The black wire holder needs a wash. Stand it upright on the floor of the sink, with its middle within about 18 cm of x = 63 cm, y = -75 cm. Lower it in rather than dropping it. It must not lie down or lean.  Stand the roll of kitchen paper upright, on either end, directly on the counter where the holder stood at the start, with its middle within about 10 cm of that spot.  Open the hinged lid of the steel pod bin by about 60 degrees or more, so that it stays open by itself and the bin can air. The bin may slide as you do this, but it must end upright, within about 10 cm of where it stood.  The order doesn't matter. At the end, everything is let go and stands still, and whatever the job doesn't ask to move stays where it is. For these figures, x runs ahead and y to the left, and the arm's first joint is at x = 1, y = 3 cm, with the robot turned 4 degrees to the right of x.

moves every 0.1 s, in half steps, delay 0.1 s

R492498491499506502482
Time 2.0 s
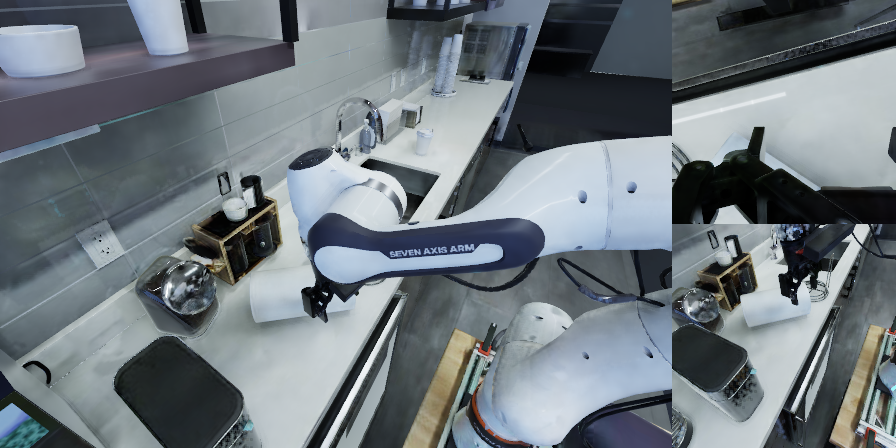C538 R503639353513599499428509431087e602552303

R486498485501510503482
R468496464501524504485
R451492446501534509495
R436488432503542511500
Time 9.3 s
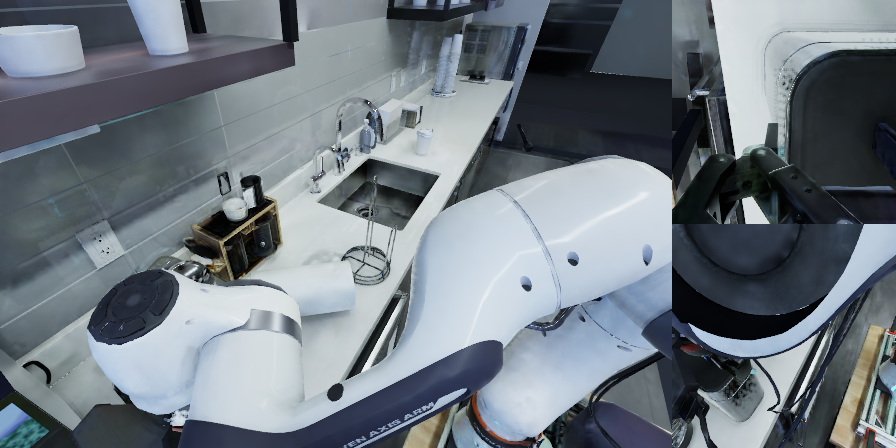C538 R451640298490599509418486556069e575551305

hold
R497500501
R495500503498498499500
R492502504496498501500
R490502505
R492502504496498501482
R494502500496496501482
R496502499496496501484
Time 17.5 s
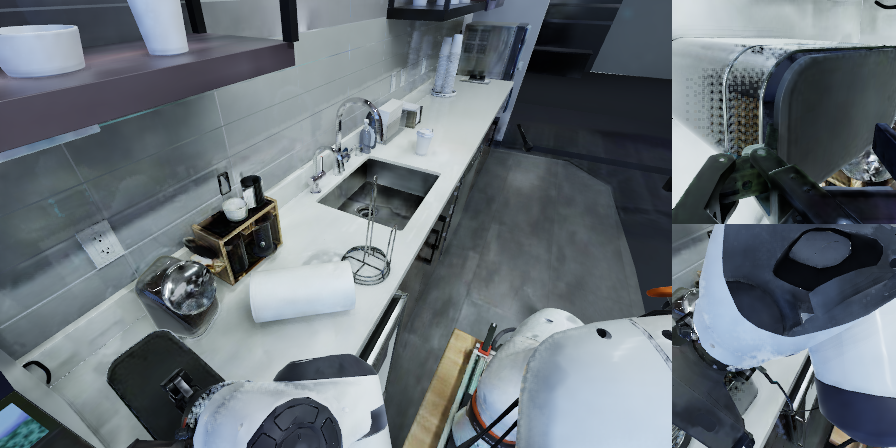C538 R444631301442573537440431541069e596560279

R501454511518502523500
R495444515518502521500
R492436518518502521500
R484428524517502518500
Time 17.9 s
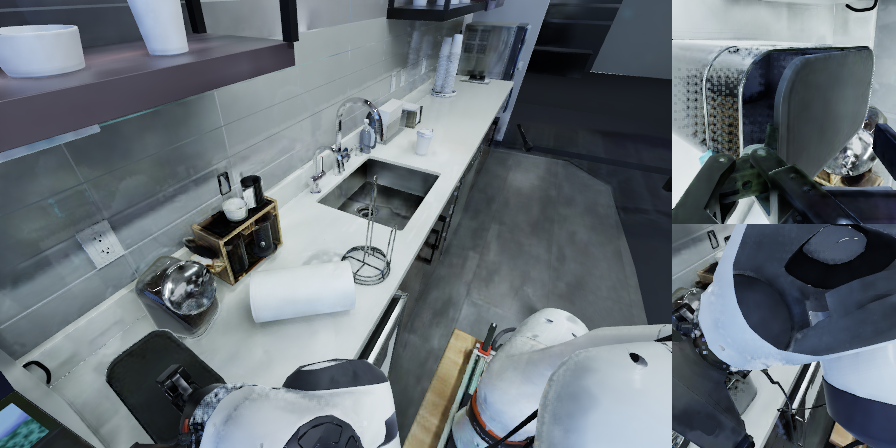C538 R443625301437566541446425538069e599563276

R478422529516502516500
R467410535513502513500
R458400539511502510500
R447396546510500508500
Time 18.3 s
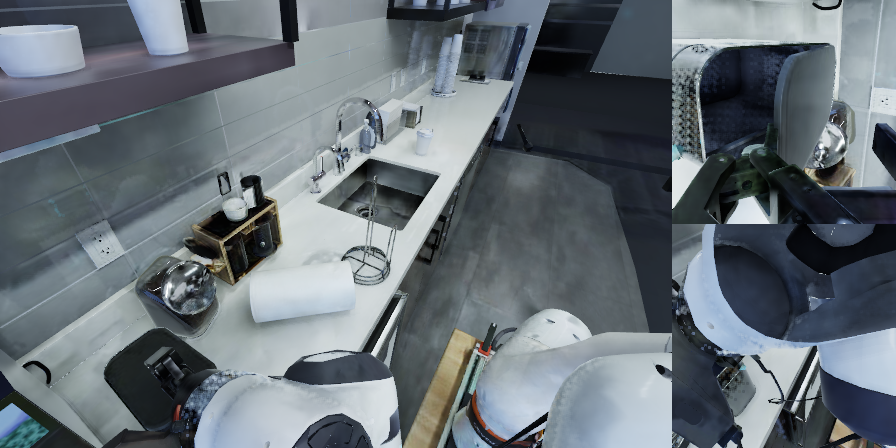C538 R440615304433559544452420535070e599565273

R439398549509500503500
R427408554508500501500
R419416555
R412434555505498497500
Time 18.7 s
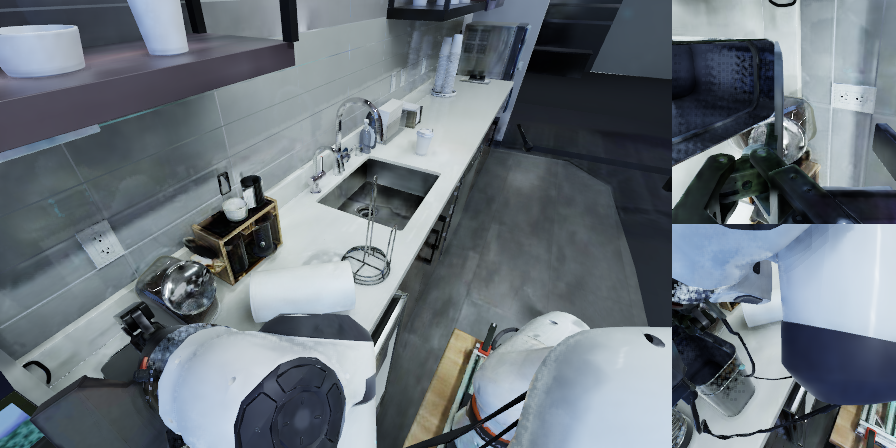C538 R432599311430554547456416532070e593563274

R412448551
R422464539
R423472536501498496500
R429478531
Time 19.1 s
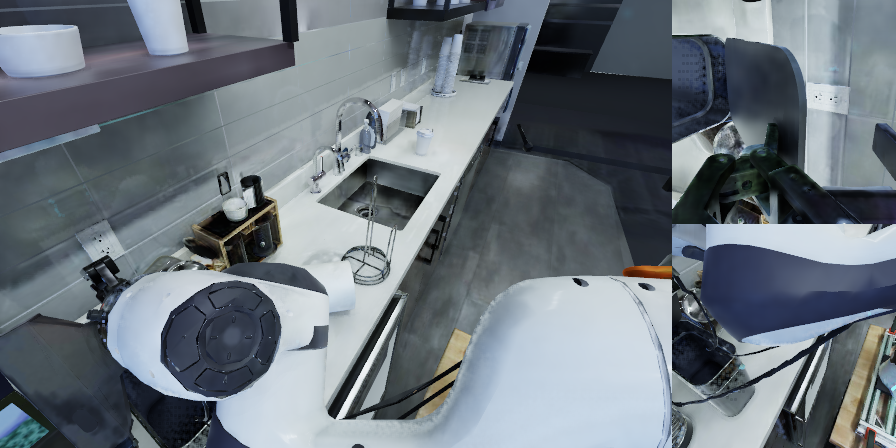C538 R421591320430553548457415532070e583560279

R434482529
R453488516
R458490511
R464494507503496497500
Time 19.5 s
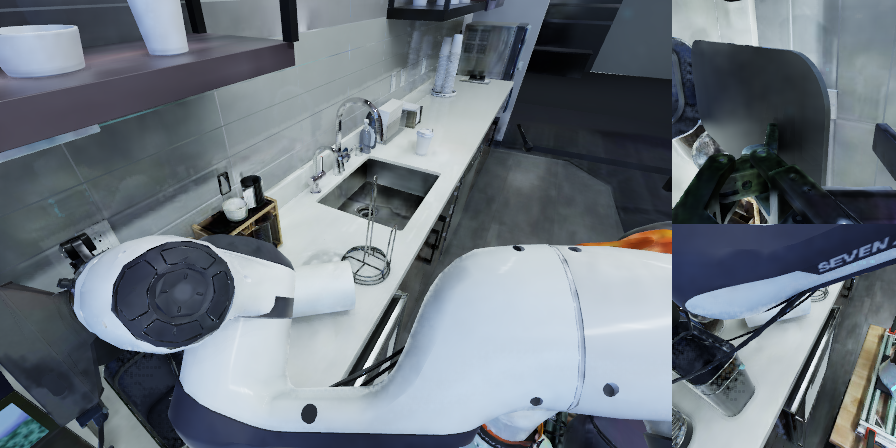C538 R413587325430553548458415532070e574559283

R464496507503496497500
R468496506503496497500
R472498503503496497500
R474498502503496497500
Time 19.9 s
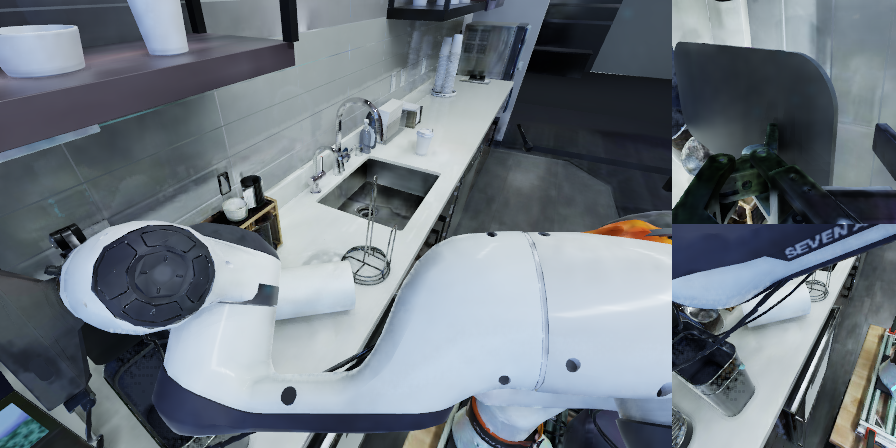C538 R409586328430553548458415532070e570558286

R475498500503496497500
R477498501504496495500
R477500499504496495500
R482500496
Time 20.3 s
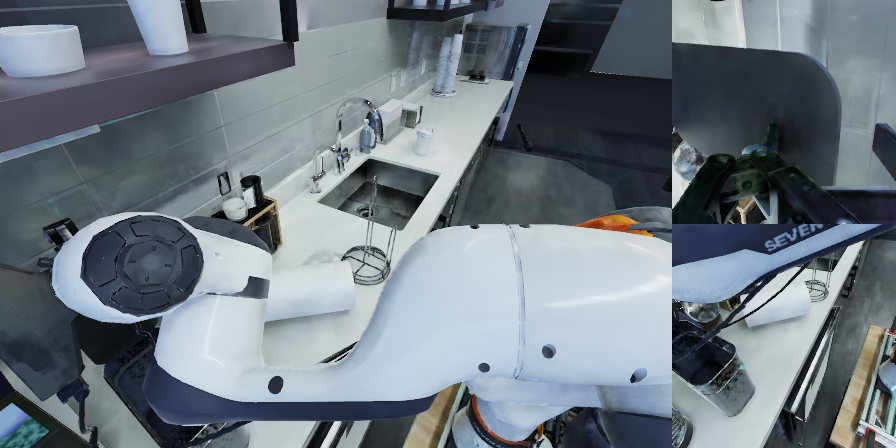C538 R406585330429552548458415531070e568558287

R488502492
R492504491
R493504489
R493504489
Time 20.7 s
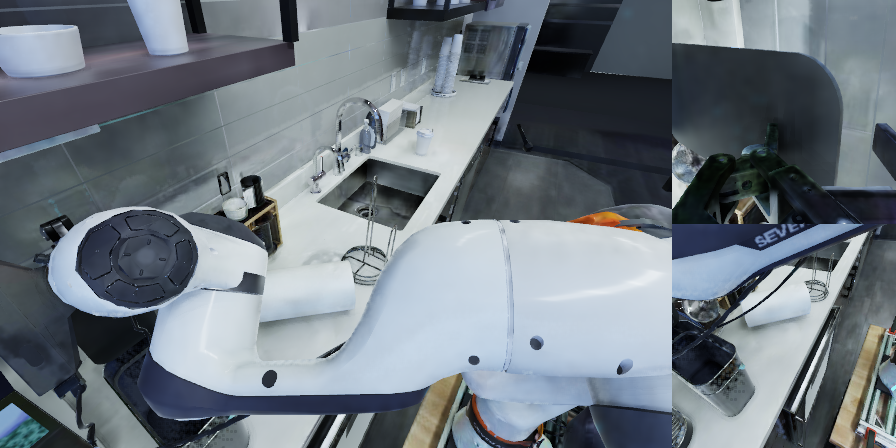C538 R405585331429553547458415531070e567558288

R493504489
R497504491
R499504496
hold
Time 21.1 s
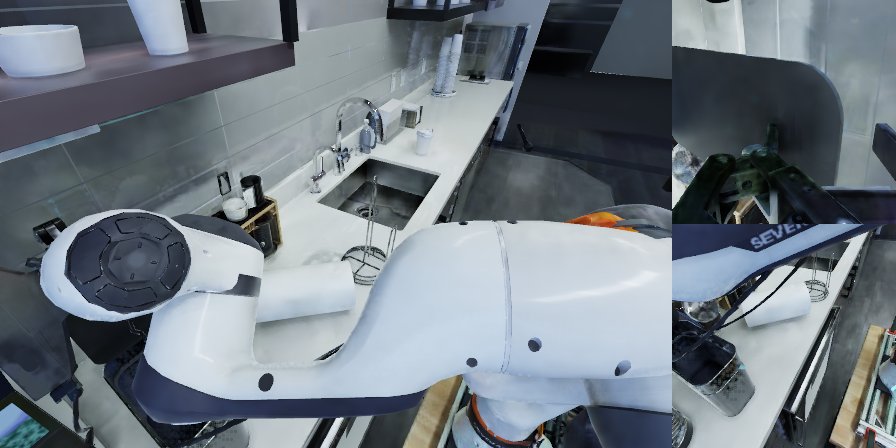C538 R404585329429553547456415530070e566558288

hold
hold
hold
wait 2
R511496491499502502517
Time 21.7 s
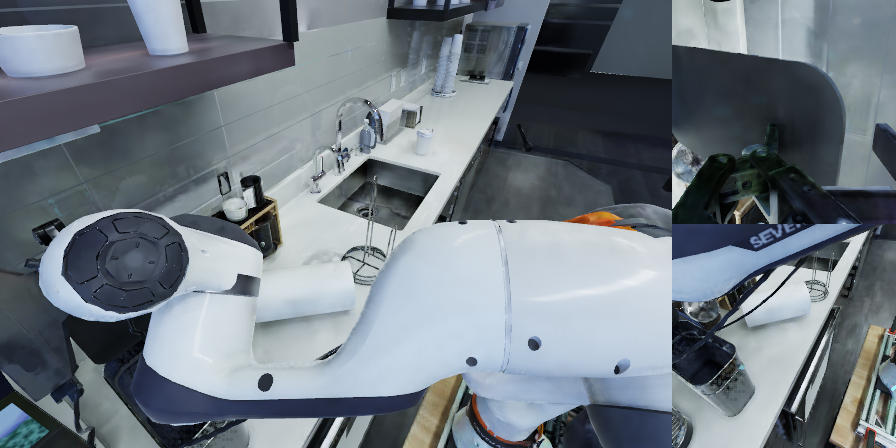C538 R404585329430553547456415530070e566558288

R525490483500502500517
R552482475500500500515
R577474471501500498506
R580480476
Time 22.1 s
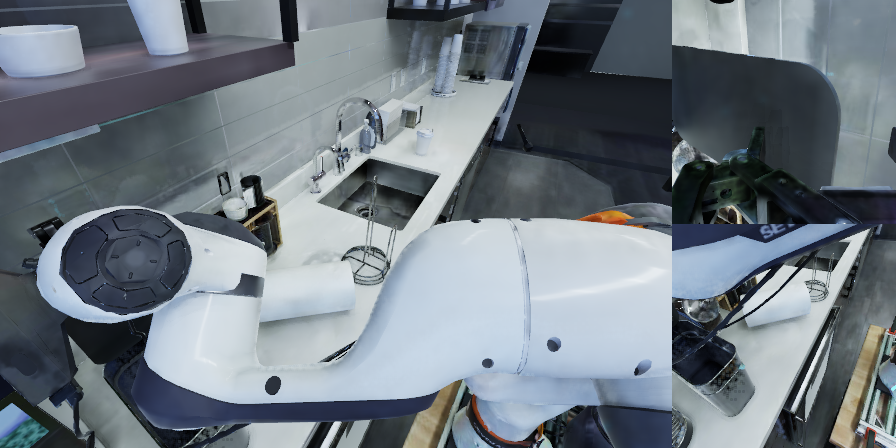C538 R408583327430554547455416529087e570557288

R589488498501500492500
R594496521502500488500
R594500535502500488500
R592506547501498485500
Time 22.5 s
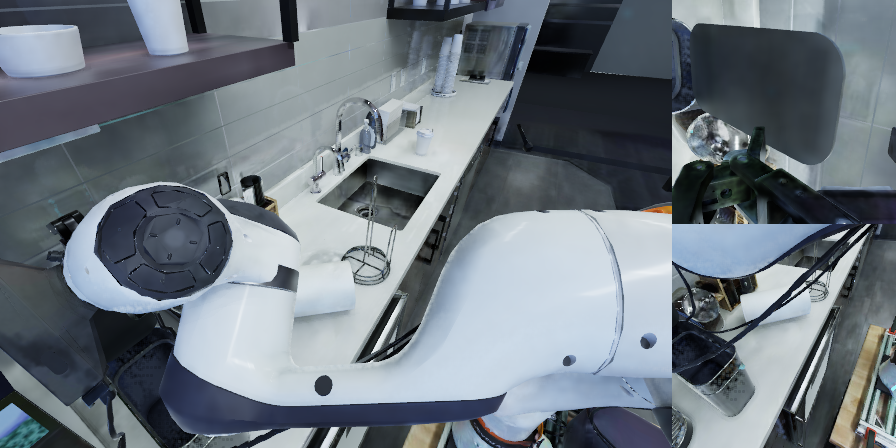C538 R417581327432557547450418528087e578556287

R591510555501498484500
R591514562501496484500
R568512542499498489500
R568512542499498489500
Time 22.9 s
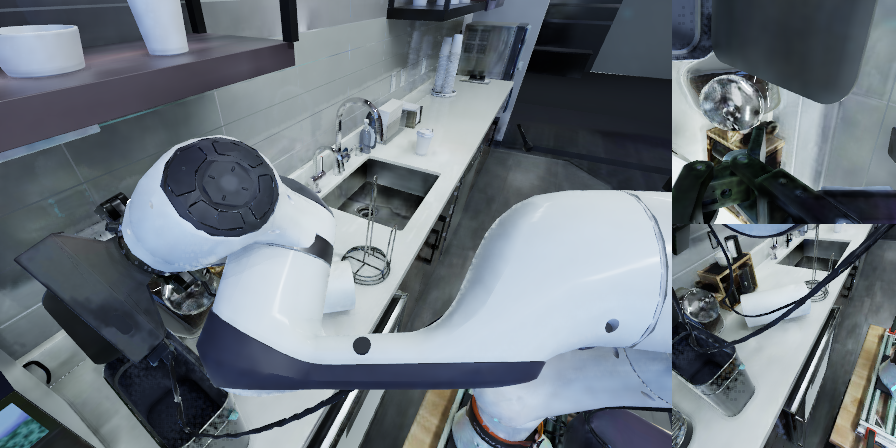C538 R428581336437562547443422525087e585555288

R574512543500498487500
R585512554499496483500
R570508538499496489500
R569510540497496489500
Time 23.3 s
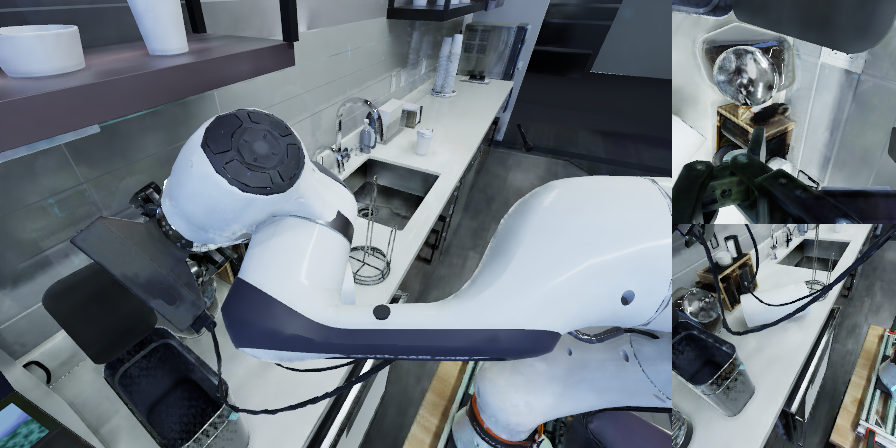C538 R436582344442566547436427523087e589555290

R575512542498496487500
R584514553499496485500
R568510537497496489500
R568510537497496489500
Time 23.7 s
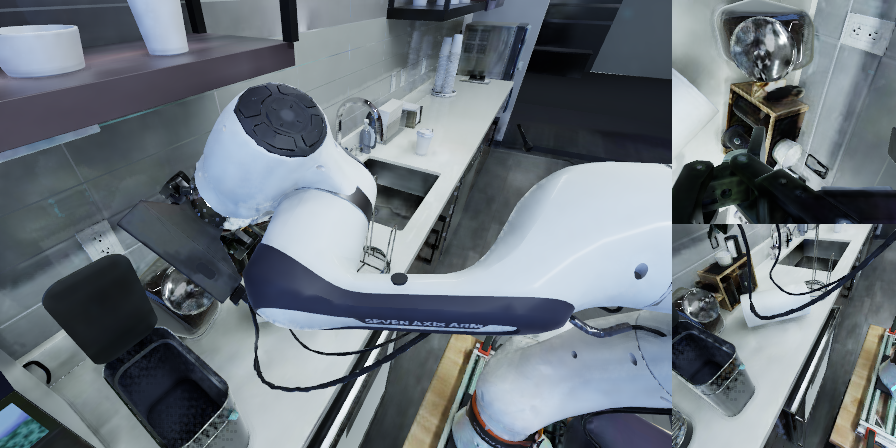C538 R444583352447570547430432521087e593555290

R573512539498496487500
R581514548499494485500
R565512534497496491500
R566512535497496491500
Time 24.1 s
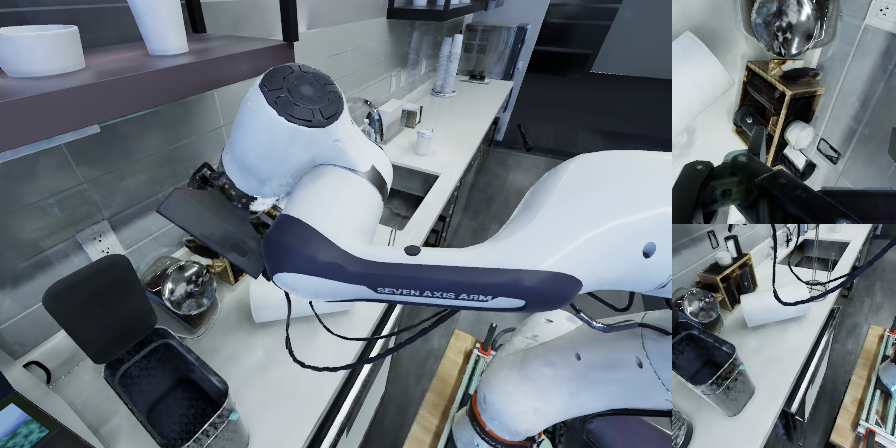C538 R452584360452574548424438519087e595555291

R572514537496494488500
R582516546496494486500
R563512532497494491500
R563514533497494491500
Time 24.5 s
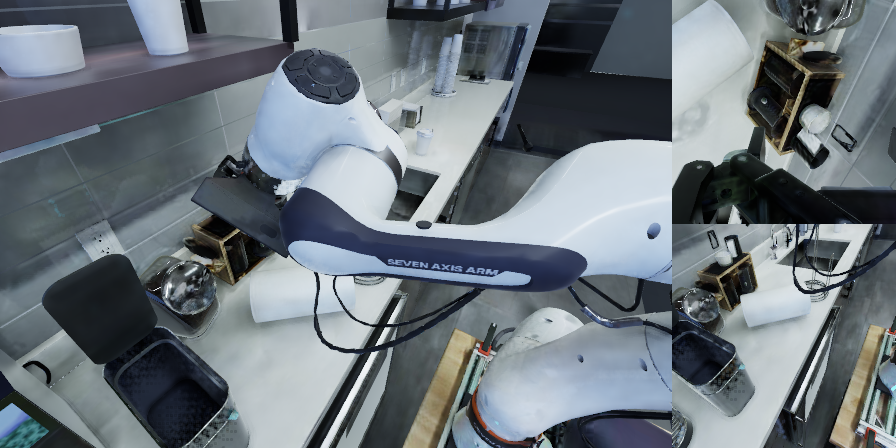C538 R461585369458577548419445517087e598555292

R568516535497494489500
R578516545496494486500
R563512532497496491500
R562512535497494489500
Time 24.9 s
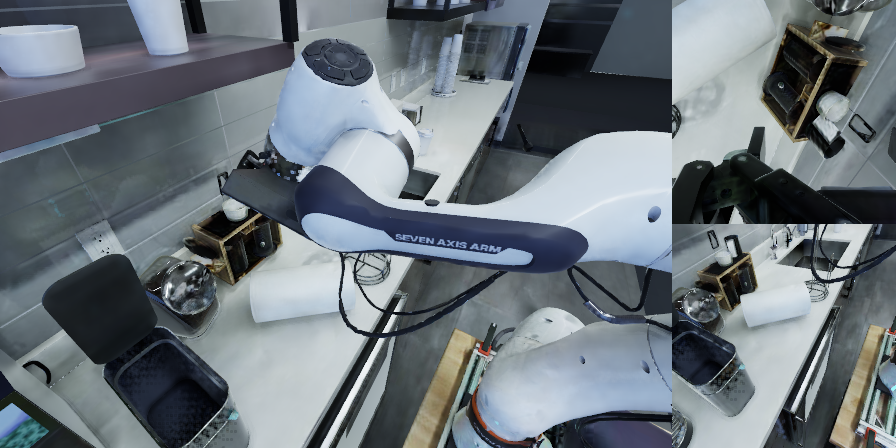C538 R469586376463580547414451515087e599555292

R567514539500494487500
R576516550501494485500
R561512537499496489500
R565512540500496487500
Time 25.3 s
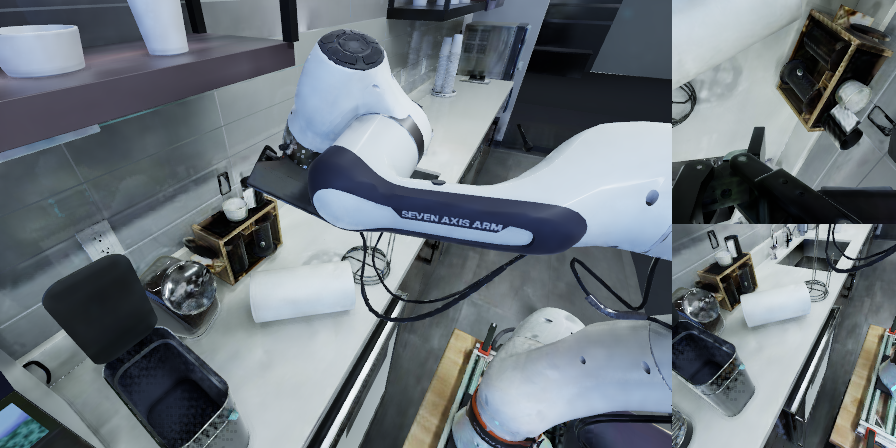C538 R477587384468583546410458513087e600555293

R568514544503494486500
R577514555503494484500
R562512542502496488500
R563512544502496488500
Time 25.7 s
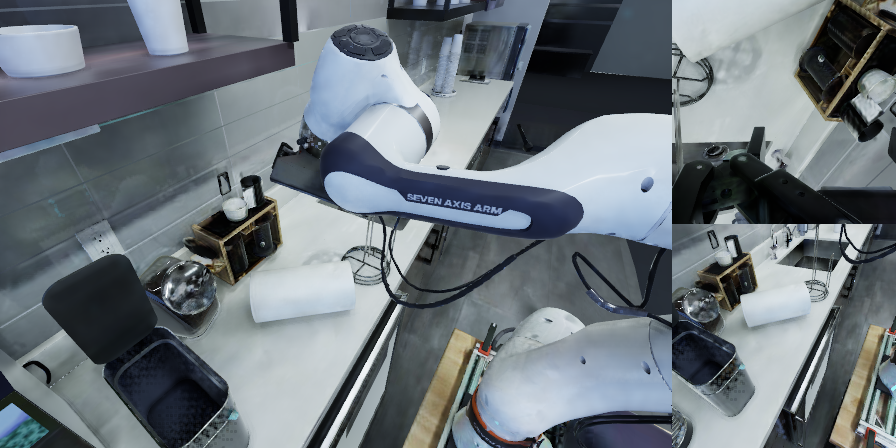C538 R485588391473584547407465511087e601554294

R568514548501496485500
R575514559501496484500
R559512545500496487500
R558514547500496487500
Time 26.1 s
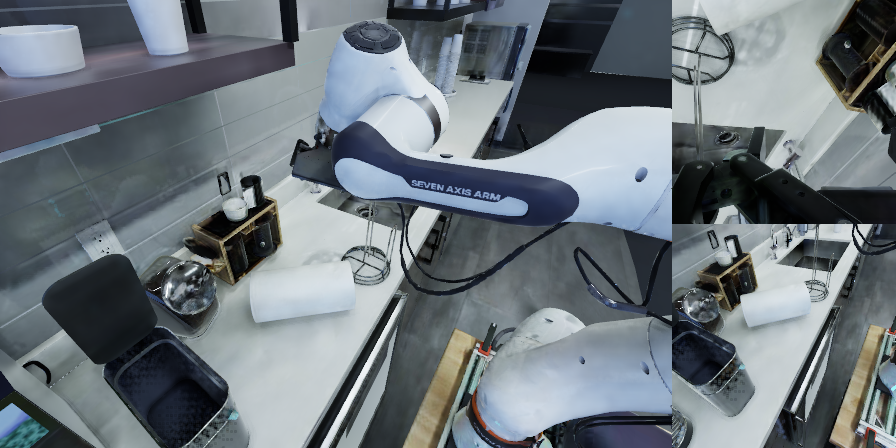C538 R494589399480586547404472509087e601554295

R561516552501494485500
R568516561501494484500
R552514547500496487500
R554514547500496487500
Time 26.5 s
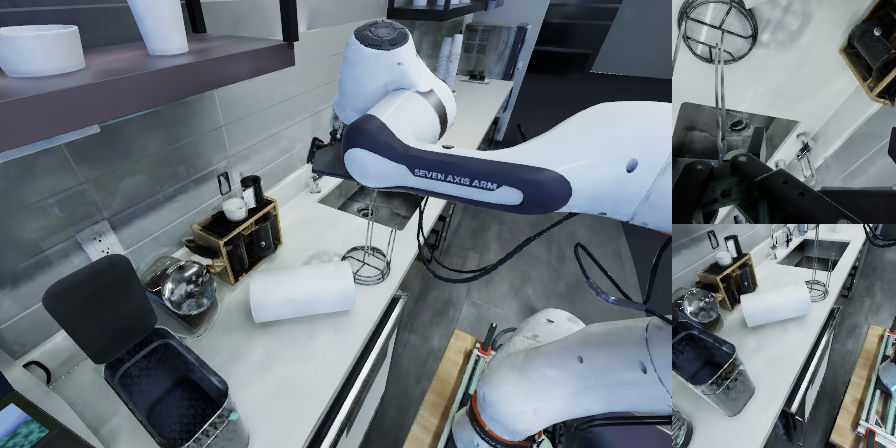C538 R504590408486586548402481507087e601554296

R557512550501494485500
R567512560501494484500
R551510549500496487500
R546510545500496487500
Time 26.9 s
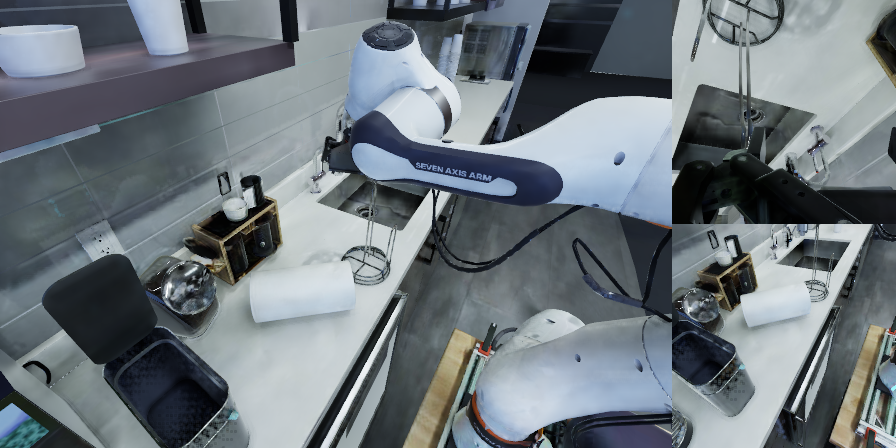C538 R511591414491587549401488505087e600553297

R541508541499496489500
R540508539499496489500
R539506536499496491500
R532506532499496491500
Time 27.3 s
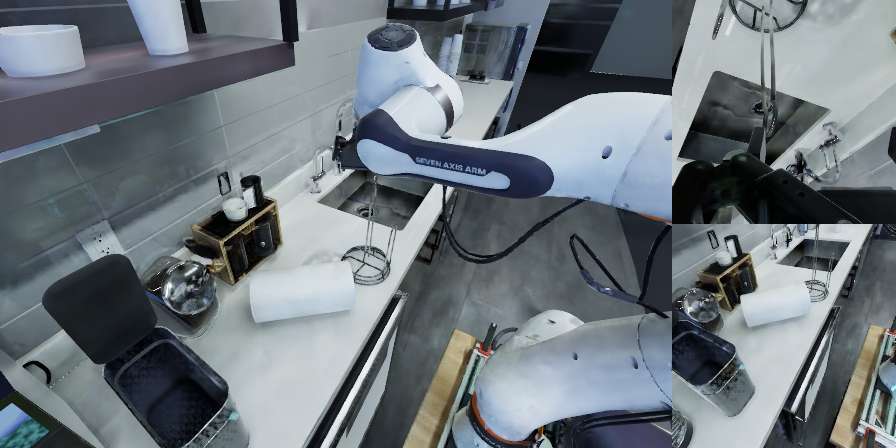C538 R518592421497587550400494503087e599553298

R525506525500496494500
R521504520
R518504516499498496500
R518504516
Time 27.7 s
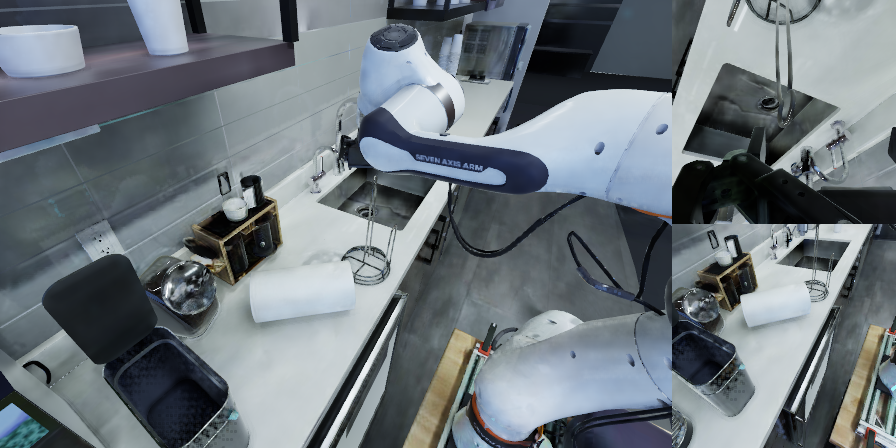C538 R520593424499586550400498502087e598553299

R517504518
R519506519499498497500
R514506515
R509504511
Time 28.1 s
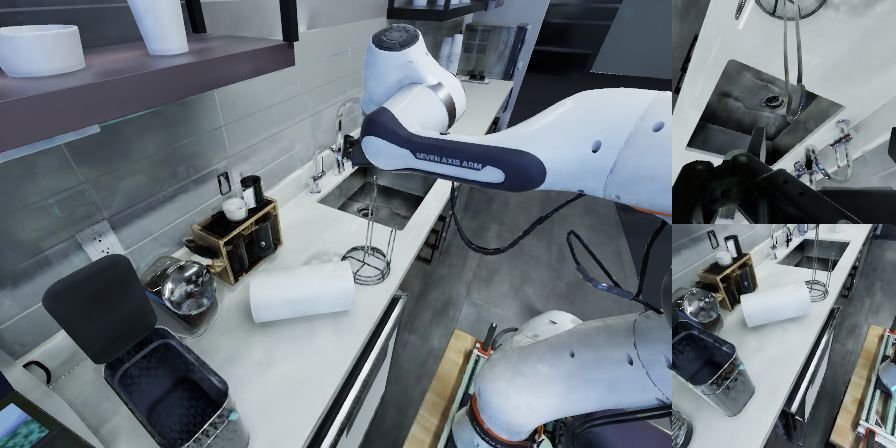C538 R523593426500586550400499502087e598552300

R506504506
R504504506
R504504506
R504504506
R503504503
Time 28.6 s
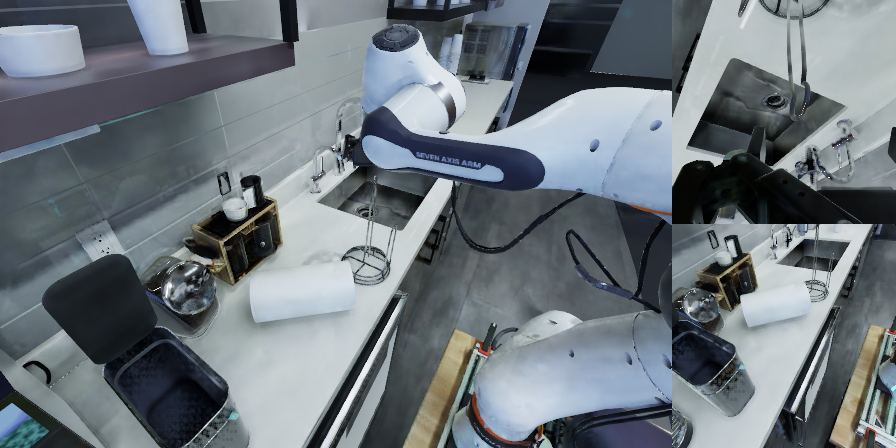C538 R523593426501586550400500502087e598552300

hold
R496502499
R494502498
R494502498
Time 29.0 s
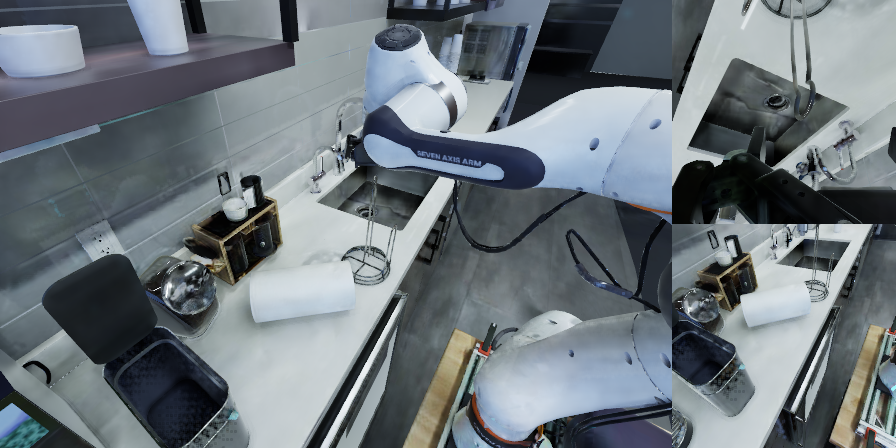C538 R524593427501587550400500502087e598552300

R494502498
R496500499
hold
hold
hold
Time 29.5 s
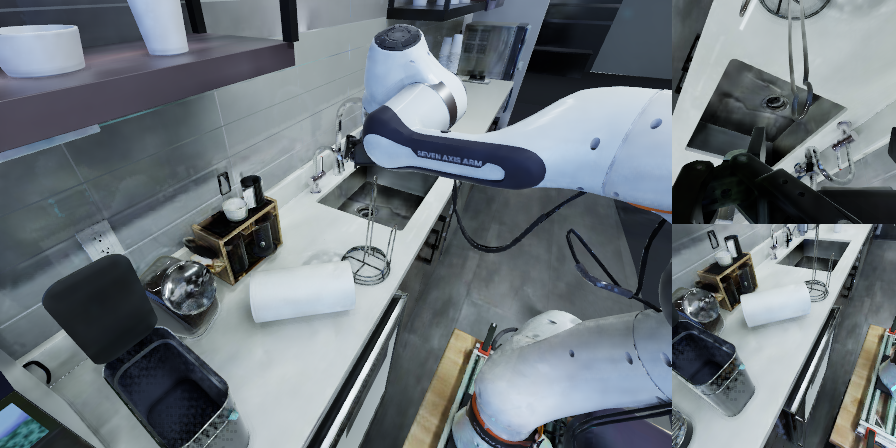C538 R524593427501587550400500501087e598552301

R503514509500500500483
R509528518500500500483
R512546527500500500485
R515556530501500498495
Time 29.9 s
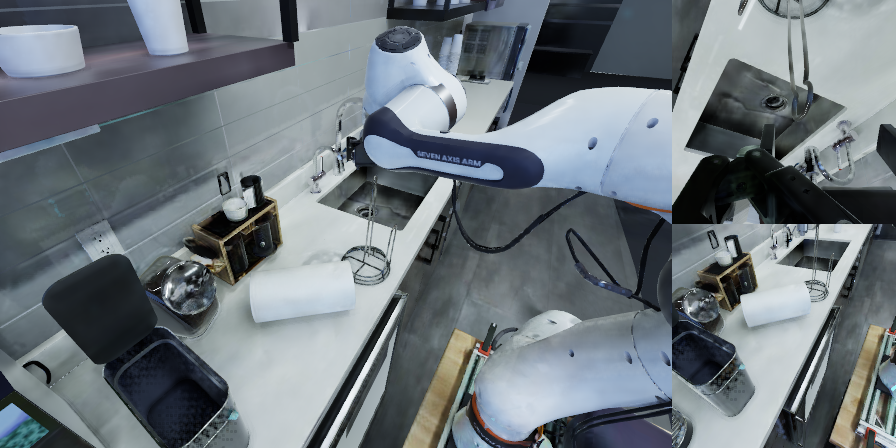C538 R524595428500587550400499501072e598552301

R515554530
R514540521
R513530517
R512524515
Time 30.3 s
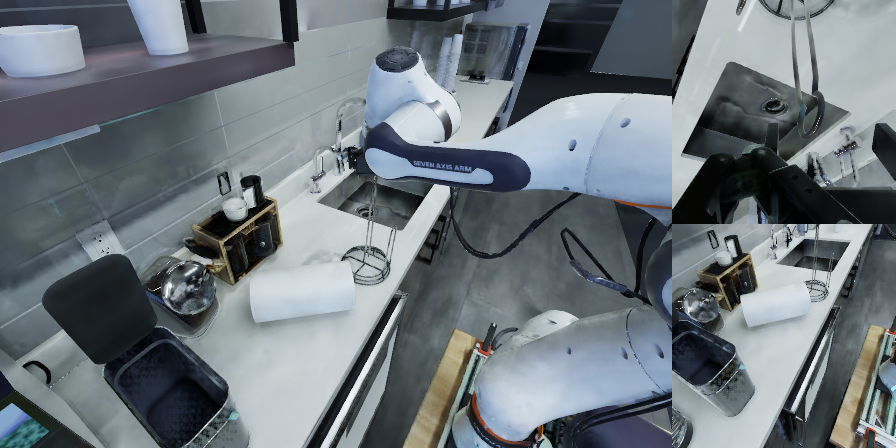C538 R525602432500587549400499501069e597551304

R512522515
R512522515
R511518512
R511518512
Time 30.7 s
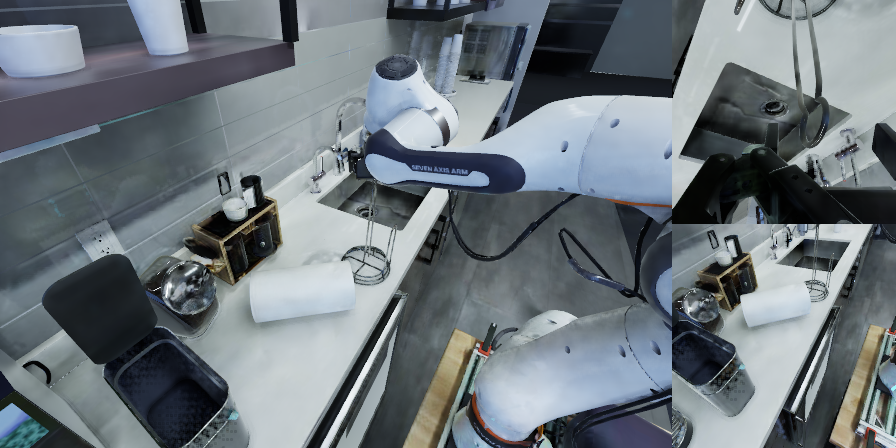C538 R525605434500587549400499500069e597551305

R511518512
R512518515
R513514513503502499460
R512508508503502499460
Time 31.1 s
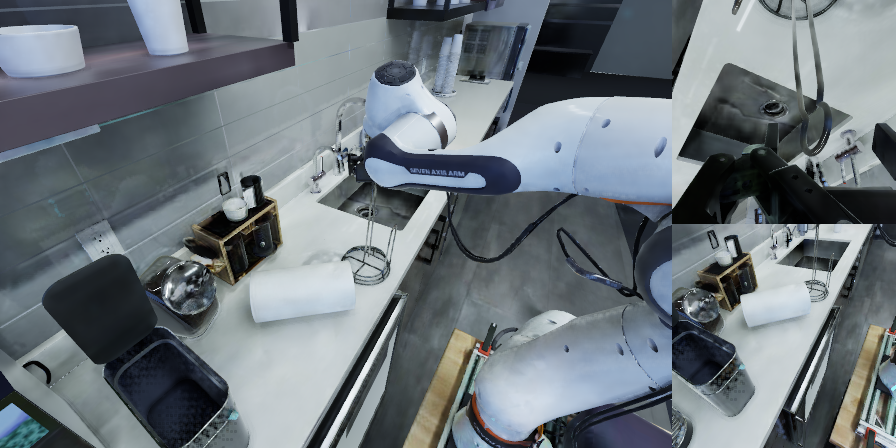C538 R525608435500587549400499500067e596551305

R513504506503502499460
R511502504503502499460
R511502504501502498460
R511502504501502498462
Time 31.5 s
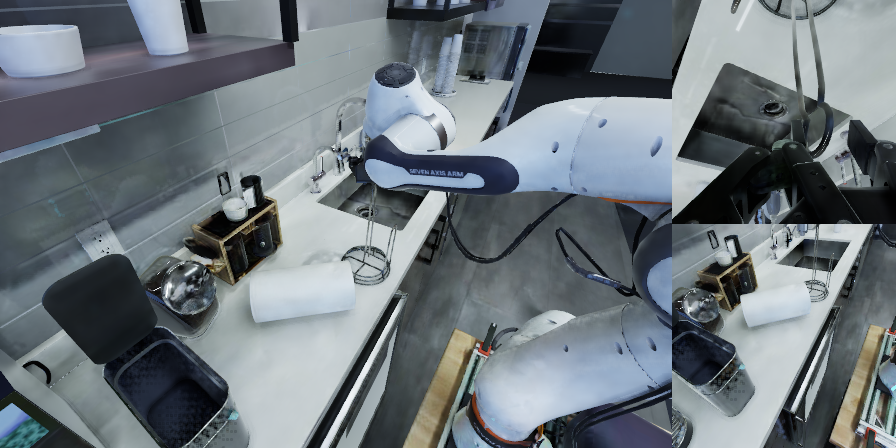C538 R525608435499587549400499500032e596551306

R510502501501502498472
R510502501501500498475
R508502501501500498475
R504502499501500498475
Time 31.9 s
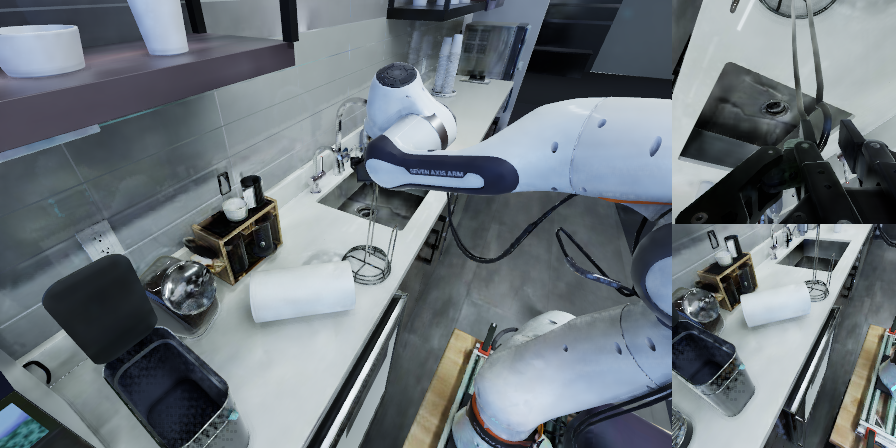C538 R526608436500587550400499501024e596551306

R503502497
R503502497
R503502497
R503502497
